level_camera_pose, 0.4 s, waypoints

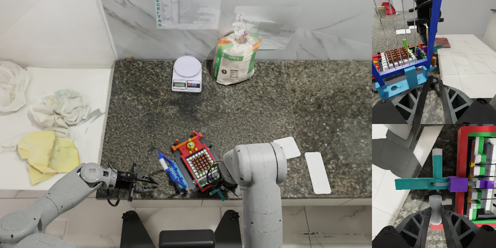R 188 1198 337, 0 100 0, -49 -1 87, 16. L -103 1124 320, 92 38 -2, -2 0 -100, 18. Camera 1236, 2 88 47, 100 -2 0
R547799334500600500451499587016 L474781330592538498498500400018

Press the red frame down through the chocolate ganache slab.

R547801334500600500451500587000 L474781330592538498498500400019
